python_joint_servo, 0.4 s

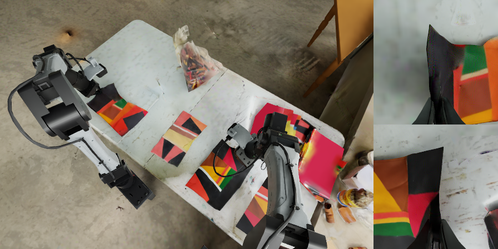R joints 24 113 89 -57 -20 -62, 348 -16 98, 0 37 -93, 100 -4 -2, 9. L joints 73 109 83 -58 20 69, 167 575 99, 37 0 -93, 5 -100 1, 9. Camera 63 -25 787, 31 29 -90, 68 -74 0
right.servo_j([0.412, 1.964, 1.545, -0.999, -0.343, -1.091])
right.gripper.move(0.009)
left.servo_j([1.276, 1.895, 1.456, -1.016, 0.356, 1.200])
left.gripper.move(0.009)

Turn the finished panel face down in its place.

right.servo_j([0.396, 1.992, 1.694, -1.048, -0.312, -1.120])
right.gripper.move(0.006)
left.servo_j([1.275, 1.900, 1.483, -1.033, 0.354, 1.197])
left.gripper.move(0.007)
